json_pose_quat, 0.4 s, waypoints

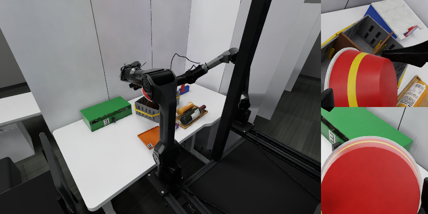R 390 43 219, 66 65 -38, 74 -66 15, 86. L 386 109 279, 41 -74 -54, -58 -66 47, 79. Camera -306 599 662, 64 -55 -54, -65 -76 0
{"right": {"position": [0.390, 0.043, 0.219], "rotation": [0.169, -0.739, -0.377, -0.532], "gripper": 0.086}, "left": {"position": [0.386, 0.109, 0.279], "rotation": [0.356, 0.852, -0.206, 0.324], "gripper": 0.079}}

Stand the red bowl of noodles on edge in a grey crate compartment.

{"right": {"position": [0.394, -0.006, 0.238], "rotation": [0.173, -0.683, -0.357, -0.613], "gripper": 0.082}, "left": {"position": [0.385, 0.055, 0.285], "rotation": [0.430, 0.807, -0.265, 0.306], "gripper": 0.080}}
